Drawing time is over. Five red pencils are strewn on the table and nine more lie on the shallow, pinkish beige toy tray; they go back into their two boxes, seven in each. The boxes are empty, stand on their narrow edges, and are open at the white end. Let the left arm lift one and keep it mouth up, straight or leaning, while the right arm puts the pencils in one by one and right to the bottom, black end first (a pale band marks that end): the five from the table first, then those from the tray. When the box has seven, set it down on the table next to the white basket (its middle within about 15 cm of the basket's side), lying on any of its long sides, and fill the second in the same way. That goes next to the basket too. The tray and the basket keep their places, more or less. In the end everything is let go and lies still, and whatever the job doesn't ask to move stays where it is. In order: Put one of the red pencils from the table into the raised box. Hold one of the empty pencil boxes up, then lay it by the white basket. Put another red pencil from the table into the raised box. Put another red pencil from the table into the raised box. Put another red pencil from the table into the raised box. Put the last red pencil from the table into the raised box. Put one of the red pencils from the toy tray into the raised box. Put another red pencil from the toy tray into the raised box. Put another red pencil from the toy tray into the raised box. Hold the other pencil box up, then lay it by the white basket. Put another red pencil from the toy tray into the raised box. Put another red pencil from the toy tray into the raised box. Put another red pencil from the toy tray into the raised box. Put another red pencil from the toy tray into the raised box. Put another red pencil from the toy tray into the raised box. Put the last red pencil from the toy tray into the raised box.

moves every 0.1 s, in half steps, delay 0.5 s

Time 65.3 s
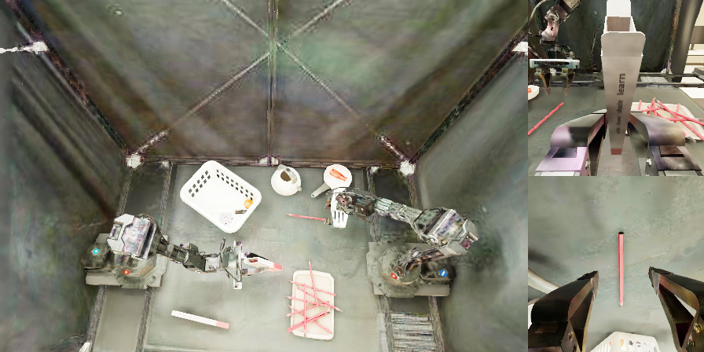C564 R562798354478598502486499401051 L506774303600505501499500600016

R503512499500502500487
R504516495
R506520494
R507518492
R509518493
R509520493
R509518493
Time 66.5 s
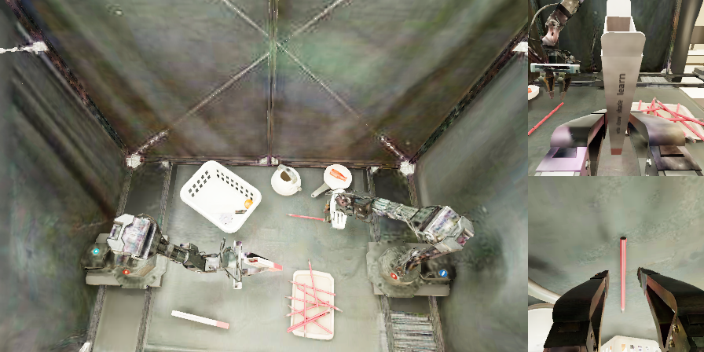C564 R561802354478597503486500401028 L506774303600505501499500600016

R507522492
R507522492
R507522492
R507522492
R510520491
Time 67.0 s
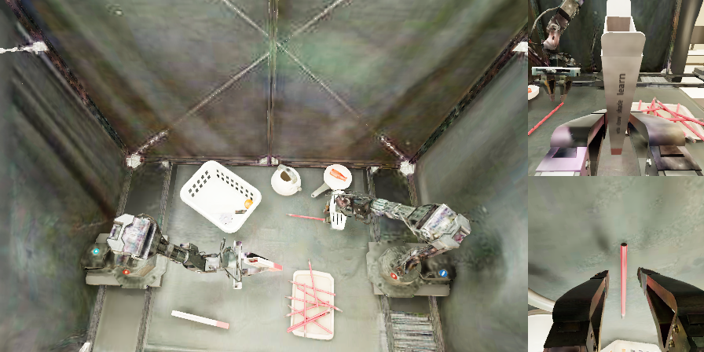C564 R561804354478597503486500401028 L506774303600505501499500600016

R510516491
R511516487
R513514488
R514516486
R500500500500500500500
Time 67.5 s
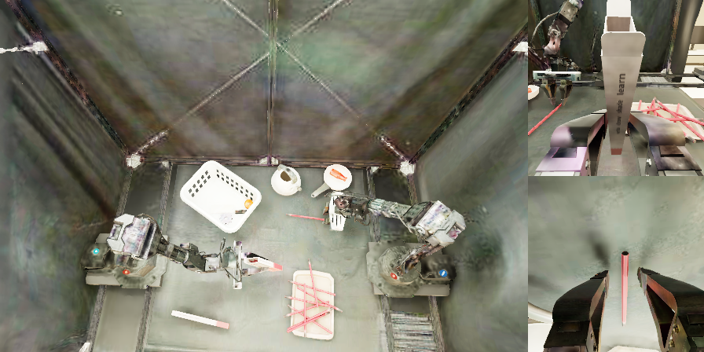C564 R561808354478597503486500401028 L506774303600505501499500600016

R500500500
hold
hold
R504506495500500500472
R506510494500500500472
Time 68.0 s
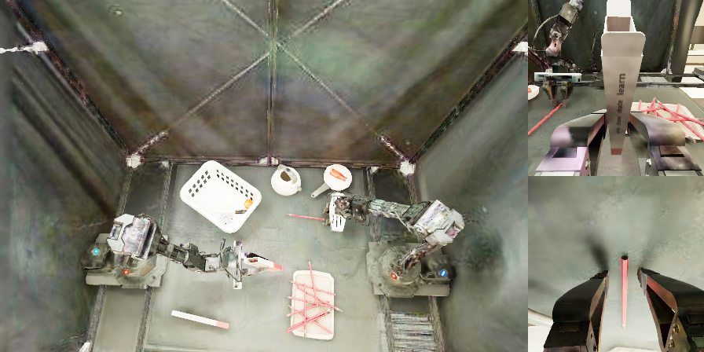C564 R562809354477597504486500401028 L506774303600505501499500600016

R506510496500500500486
R509508493
R509508493
R509508493
R509508493
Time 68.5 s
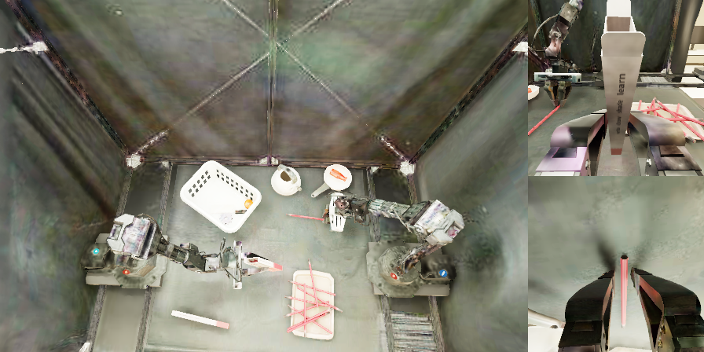C564 R561809354476597503486500401009 L506774303600505501499500600016

R510510491
R512510491
R510510491
R510510491
R509508493
R509508493
R509508493
R510508491
R510508491
R512508491
R510508491
R512510491
R512498491
R510486491
R497454484504486499498
R483426483511472504498
R454404473520444509498
R433392461529422513498
R417388453538408513498
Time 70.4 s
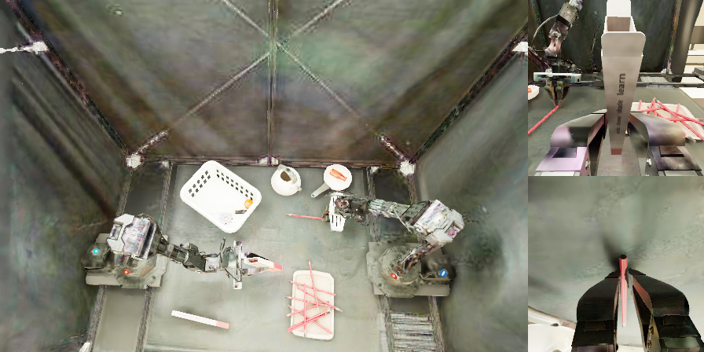C564 R561809354476597504486500401003 L506774303600505501499500600016

R410386449541402515498
R408386448541402515498
R408384448543404515498
R408382448544408514498
R407382446546410514498
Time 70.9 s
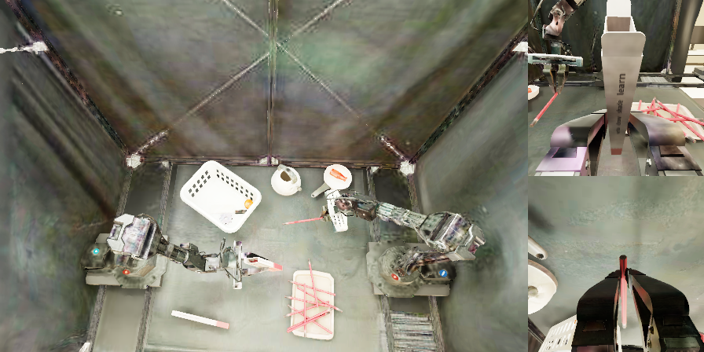C564 R554792349470595506522513403003 L506774303600505501499500600016

R407382446548410515498
R405380445548412515498
R402382446550412514498
R399384443552412514498
R394386439557412514498
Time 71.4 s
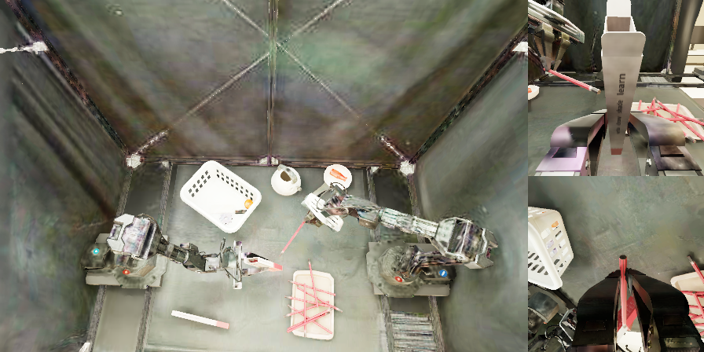C564 R534768339456589507577542452003 L506774303600505501499500600016

R393386436559414515498
R394384435560416517498
R394382435559418519498
R394380435562422522498
R395380433563426525498
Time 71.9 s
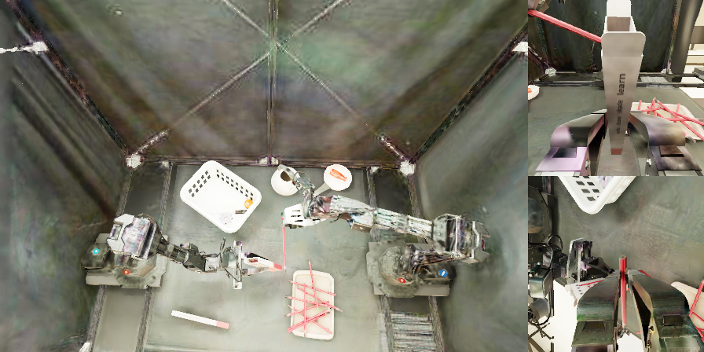C564 R514744327444582504580553530003 L506774303600505501499500600016

R409400434555438524498
R422420434547448523498
R449456441532466518498
R470486447519480513498
R486498457509490512498
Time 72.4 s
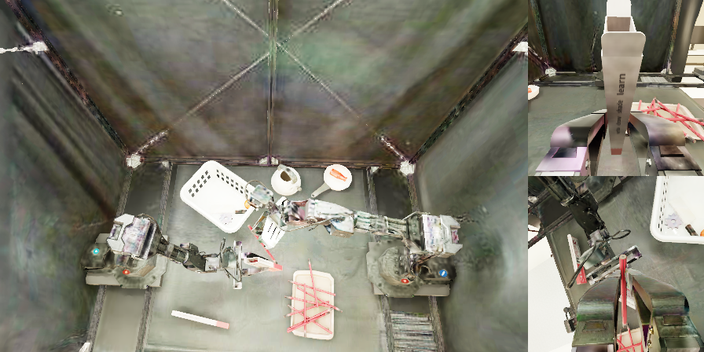C564 R490722315433575501533528590003 L506774303600505501499500600016

R494504468504494508498
R501500479
R505488487
R506482489
R506482489
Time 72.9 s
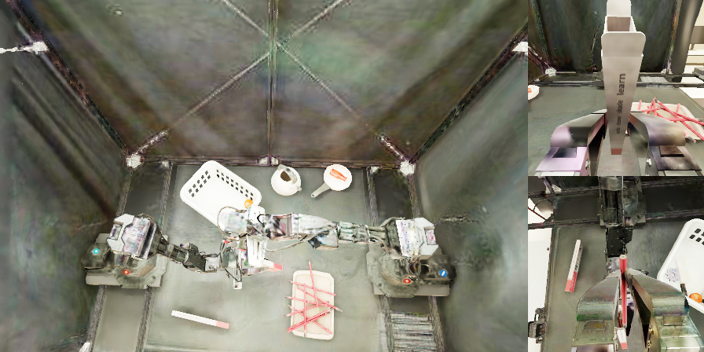C564 R476714304426567499502503600003 L506774303600505501499500600016

R506482489
R506480489
R505480491
R505484493
R503492497
R503494499
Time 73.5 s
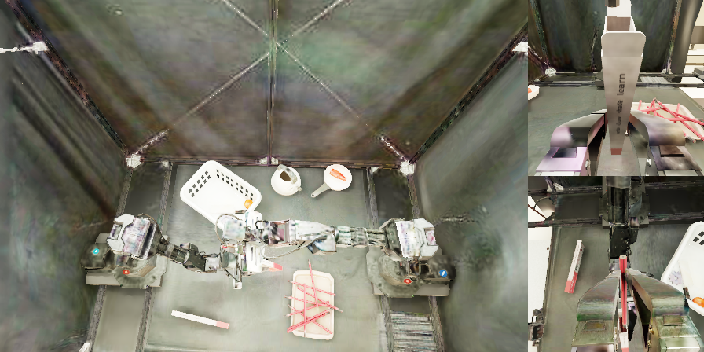C564 R475717302426567499501502600003 L506774303600505501499500600016

hold
hold
hold
hold
R500504500
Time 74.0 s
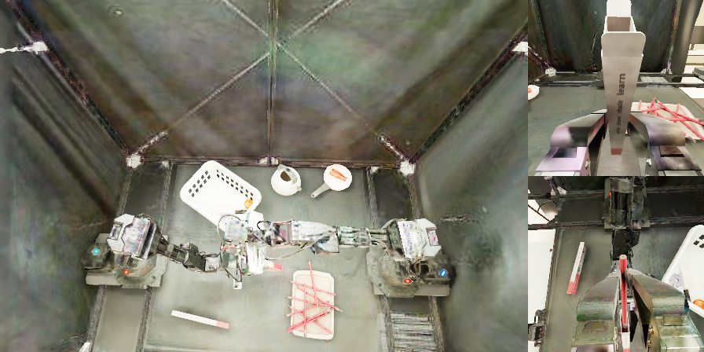C564 R476715301424566499500502600003 L506774303600505501499500600016

R500508500
R500514500
R502518501
R506520500
R511522500
R517528500
R522534499
R527554501
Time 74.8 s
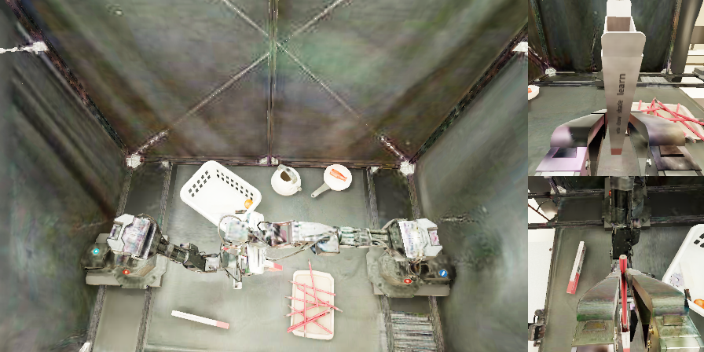C564 R476716301425566499500502600003 L506774303600505501499500600016

R531572503
R532588505
R531600507498502499498
R530598511497504501498
R530598511
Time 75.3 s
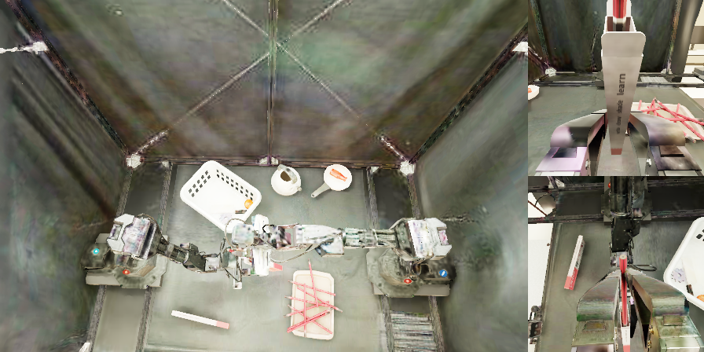C564 R480722301424566499500502600003 L506774303600505501499500600016

R524576511
R515554512497504501498
R507532511498504499528
R500516511498504499528
R500508511498504499520
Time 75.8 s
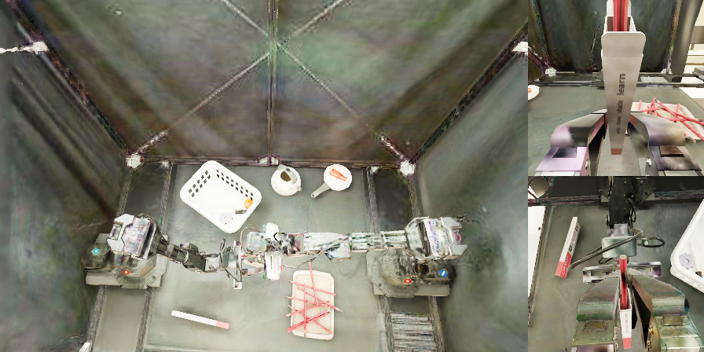C564 R487742301424565498500502600003 L506774303600505501499500600016

R499506508
R499506510
R499506510
R499506510
R497506508
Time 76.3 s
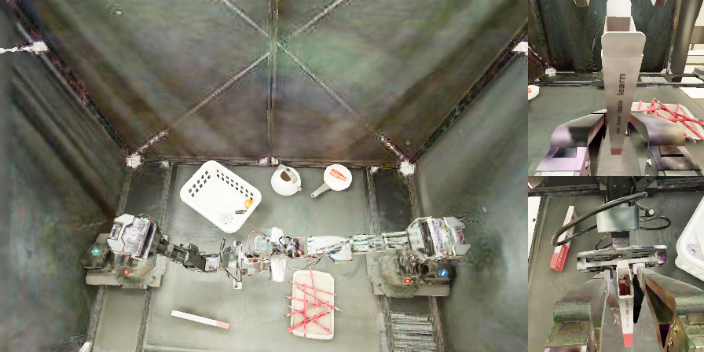C564 R490750301424565498500503600028 L506774303600505501499500600016

R499506502
R498506499
R498506499
R500504500
hold
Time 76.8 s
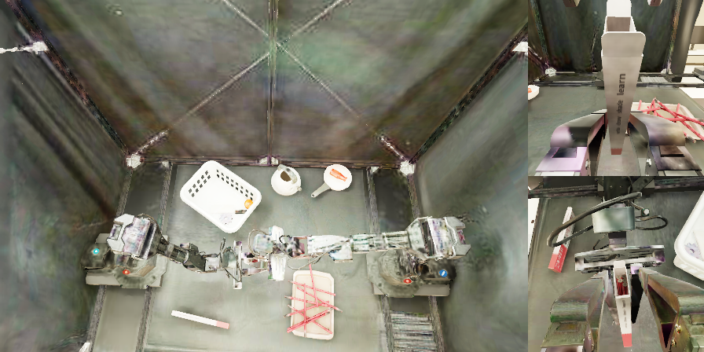C564 R490750302423564499501504600030 L506774303600505501499500600016

hold
hold
hold
hold
hold
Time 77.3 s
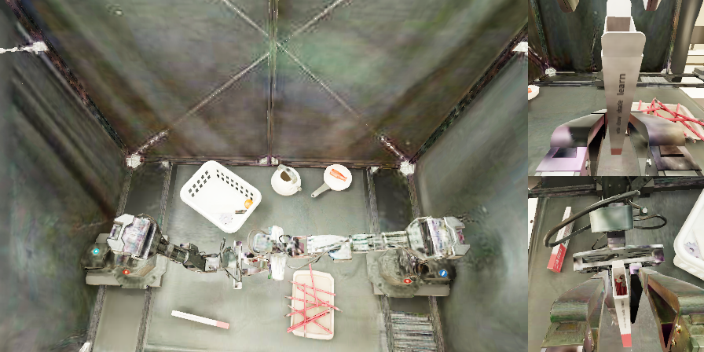C564 R490750302424565499502504600030 L506774303600505501499500600016

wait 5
R506490500
R515480501
R541460493499500497500
R560438487499498496500
R591448465496496486508
R611466444495494477508
R629490423497488467512
R639512414500486460508
R642526413503484455508
R643536415507480451505
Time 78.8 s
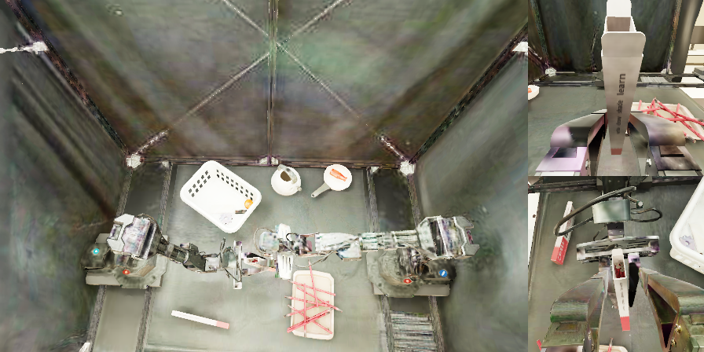C564 R498745302426568499502504600032 L506774303600505501499500600016

R633538424510480453505
R622538431514480454500
R590528449512484466500
R566520464511488476500
R533510484507494487500
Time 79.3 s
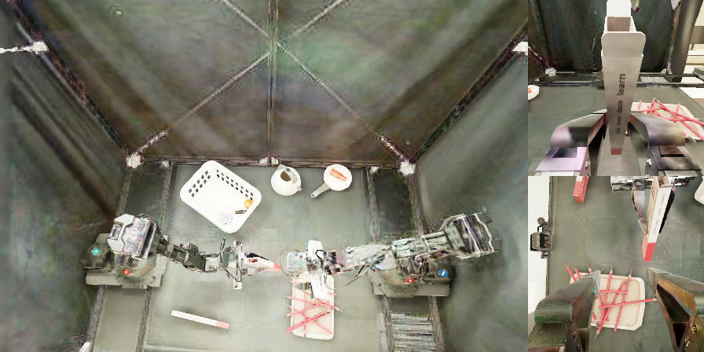C564 R526745286449586493495505600048 L506774303600505501499500600016

R515506493505498493500
R505504498
hold
R501502496
hold
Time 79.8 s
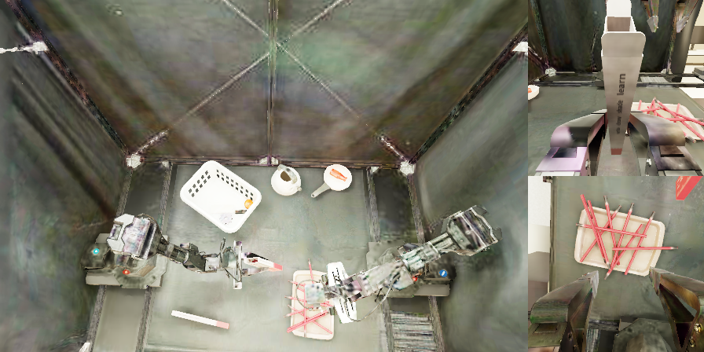C564 R547751274474596495484501599051 L506774303600505501499500600016

hold
hold
hold
hold
hold
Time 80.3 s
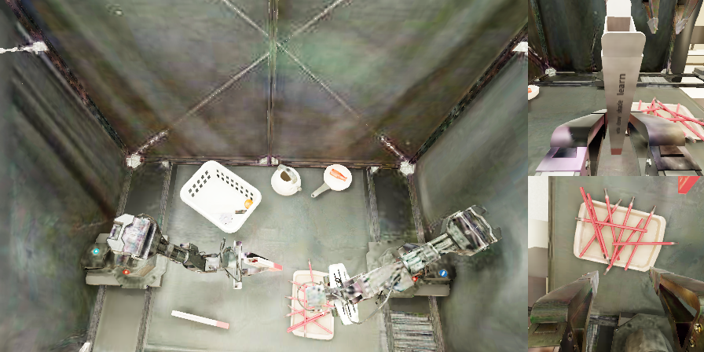C564 R548752274476597496484500599051 L506774303600505501499500600016

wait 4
R491508490501496498500
R481516481502494494500
R458538462503488491500
R442556448503482484500
R429574432504478482500
R420584427504478482500
R425594431503480484500
